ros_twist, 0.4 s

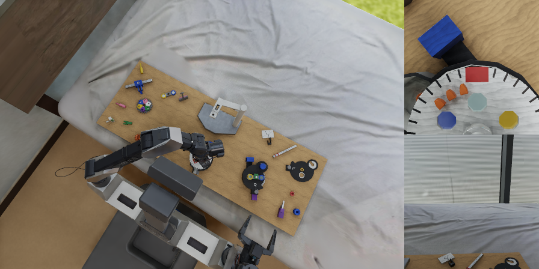R 145 -338 322, 97 -2 -24, -2 -100 1, 95. L 281 -4 87, 1 -1 -100, -51 -86 0, 17. Camera 148 -81 1229, 20 11 -97, 49 -87 0

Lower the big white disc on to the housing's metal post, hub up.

right_twist: {linear: {x: 0.000, y: 0.000, z: 0.000}, angular: {x: 0.00, y: 0.00, z: 0.00}}
right_gripper: {position: 0.095}
left_twist: {linear: {x: 0.001, y: 0.001, z: -0.020}, angular: {x: 0.00, y: 0.00, z: 0.00}}
left_gripper: {position: 0.000}
